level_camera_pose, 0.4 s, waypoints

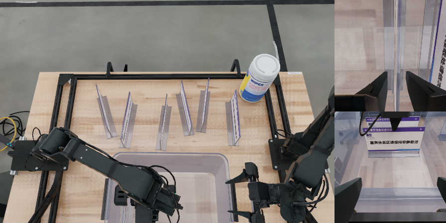R 196 849 125, -88 47 1, 1 0 100, 80. L -64 916 131, 1 100 0, -100 1 1, 19. Camera 1037, 0 90 44, 100 0 0
R549712281412547501501500600080 L484729283501600500400501501019

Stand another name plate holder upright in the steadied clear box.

R550714282414551501500498600080 L482710299508599493400508502050
